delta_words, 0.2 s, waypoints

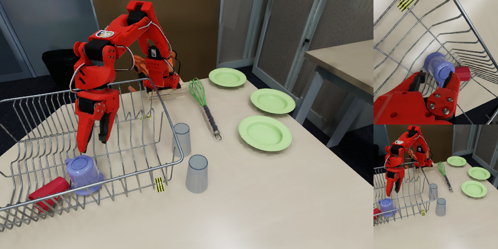R -162 285 276, -9 94 -33, -40 -34 -85, 33. Camera 382, 1 66 75, 100 -1 0

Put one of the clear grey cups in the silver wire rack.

R right 32 up 10 away 10 tipaway 2 ccw 5 open 18
